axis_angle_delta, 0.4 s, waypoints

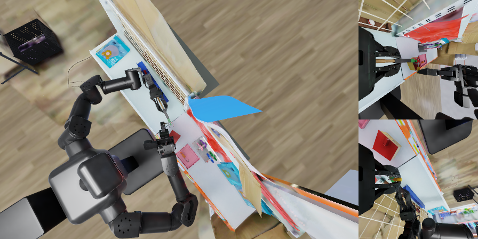R 372 82 158, 17 59 -79, 34 72 61, 14. L 434 163 120, -10 -86 -50, -99 12 0, 16. Camera 418 -52 1194, 6 10 -99, 84 -55 0

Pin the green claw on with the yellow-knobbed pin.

right position: -1.1 1.0 -1.4; rotation: 0.36 -0.35 0.86 5.9; gripper: 0.0
left position: 0.0 0.0 0.0; gripper: 0.0
